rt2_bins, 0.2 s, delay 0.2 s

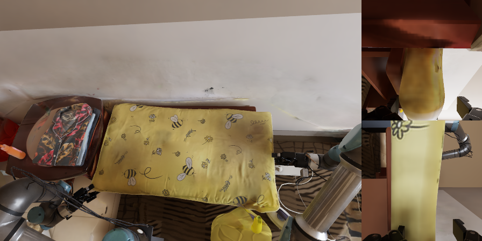R 459 -250 470, 5 100 0, 0 0 100, 70. L 255 667 455, 65 -76 0, 0 0 100, 87. Camera 19 20 1687, 46 16 -87, 9 -99 -13

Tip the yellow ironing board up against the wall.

0 128 128 129 128 128 128 52 129 127 128 128 128 128 0
